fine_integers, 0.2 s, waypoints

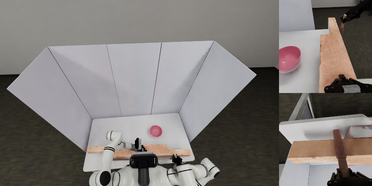R 183 -326 201, 81 -2 -58, 3 100 0, 24. L 253 -53 157, -2 -71 -70, -100 2 0, 0. Camera -77 34 1421, 66 -4 -75, -5 -100 1
18316,-32625,20123,328,21947,-99,2366,25320,-5301,15700,17335,-17758,7217,0

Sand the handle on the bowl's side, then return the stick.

18676,-34068,20385,253,21837,-139,0,25321,-5086,15508,17395,-17815,7144,0
